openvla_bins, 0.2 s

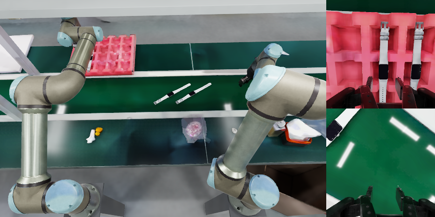R 490 -155 1199, -8 37 92, -83 48 -27, 45. L -501 -378 1308, 0 38 93, -100 3 -1, 45. Camera 1026, -1 -51 -86

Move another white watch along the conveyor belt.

167 135 122 132 153 171 131 128 128 128 128 128 128 132
